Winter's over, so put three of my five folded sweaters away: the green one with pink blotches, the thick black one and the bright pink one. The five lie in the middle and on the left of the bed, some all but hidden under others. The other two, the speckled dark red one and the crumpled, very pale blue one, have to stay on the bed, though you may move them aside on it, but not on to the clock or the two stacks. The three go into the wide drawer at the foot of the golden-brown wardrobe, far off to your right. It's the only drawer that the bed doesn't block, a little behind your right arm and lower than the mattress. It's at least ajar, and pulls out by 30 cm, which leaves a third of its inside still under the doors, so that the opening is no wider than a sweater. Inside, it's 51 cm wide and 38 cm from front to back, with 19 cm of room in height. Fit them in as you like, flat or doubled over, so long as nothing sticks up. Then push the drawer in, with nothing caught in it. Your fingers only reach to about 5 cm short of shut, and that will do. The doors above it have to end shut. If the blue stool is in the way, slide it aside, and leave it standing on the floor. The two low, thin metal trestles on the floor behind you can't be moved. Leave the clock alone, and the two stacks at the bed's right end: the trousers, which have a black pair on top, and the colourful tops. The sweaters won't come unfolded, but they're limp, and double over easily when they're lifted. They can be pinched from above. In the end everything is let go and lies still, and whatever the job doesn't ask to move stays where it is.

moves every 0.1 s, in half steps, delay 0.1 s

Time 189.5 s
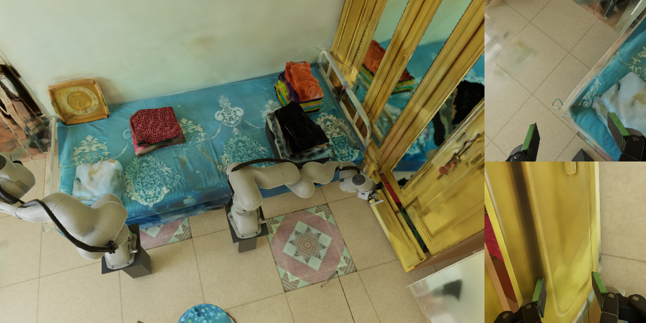C559 R716980479560578517425563480067e572892451 L234835421456587522545500589087e368798351

R502498500500500498516
R500500498500500500507
hold
hold
hold
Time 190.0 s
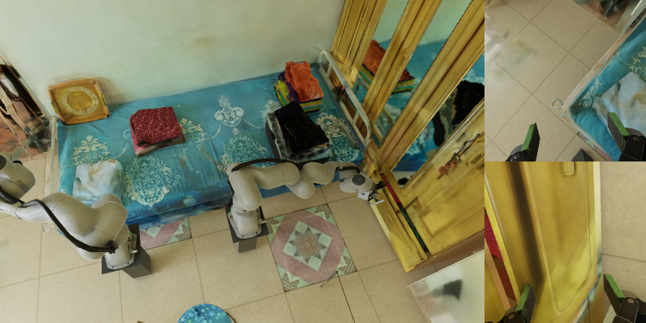C559 R716979479561577517425563480088e572892451 L234835421456587522545500589087e368798351

hold
hold
hold
hold
R473466494
R448432486
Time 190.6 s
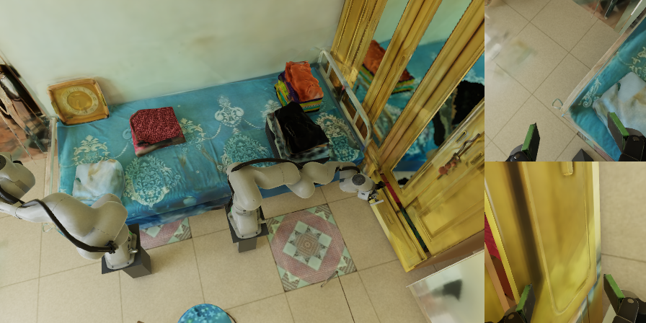C559 R716979479561577517425563480088e572888452 L234835421456587522545500589087e368798351

R419408490e525256564
R399400497e512266524
R399406485e503302482
R414406479e497340451
R433414476
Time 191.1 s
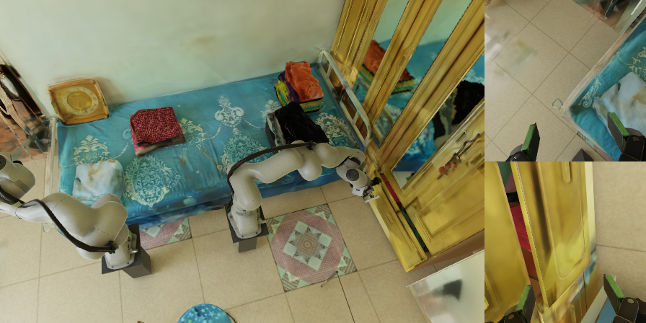C559 R700958476561577517425563480088e575847459 L234835421456587522545500589087e368798351

R441426475
R438424480
R440416485
R463452490e467444515
R488490496
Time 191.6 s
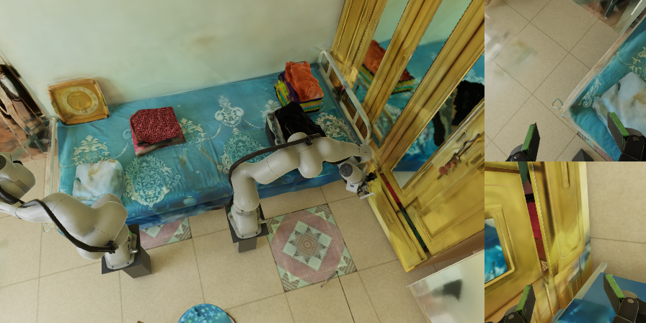C559 R684935471561577517425563480088e570821450 L234835421456587522545500589087e368798351

R505514497
R509506495
R511494496
R505498497
hold
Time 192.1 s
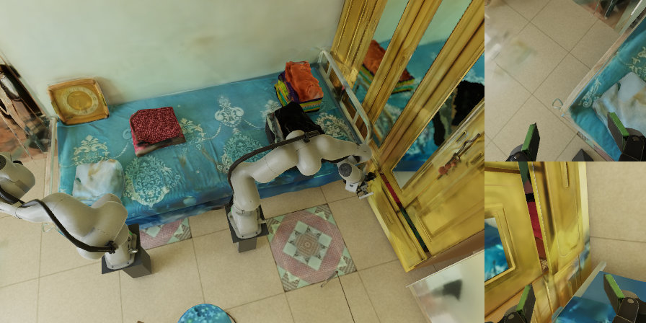C559 R685937471561578517425563480088e568819451 L234835421456587522545500589087e368798351

hold
hold
hold
hold
hold
